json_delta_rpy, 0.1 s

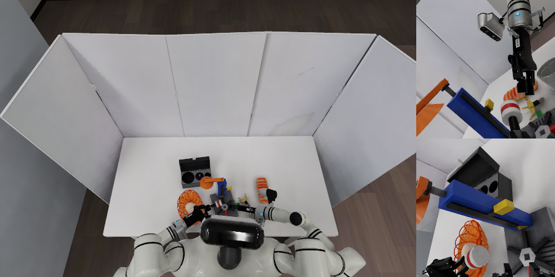R 263 -55 109, 31 75 -58, 14 -64 -75, 28. L 253 74 118, 60 -79 -14, -61 -33 -72, 9. Camera -84 42 1311, 52 3 -85, 2 -100 -2

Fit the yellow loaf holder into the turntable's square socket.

{"right": {"position": {"x": 6.0, "y": -11.9, "z": -8.7}, "rotation": {"roll": -6.7, "pitch": -0.5, "yaw": 4.4}, "grip": 0.39}, "left": {"position": {"x": 13.0, "y": 8.5, "z": 2.1}, "rotation": {"roll": 7.3, "pitch": -6.8, "yaw": -4.3}, "grip": 0.00}}
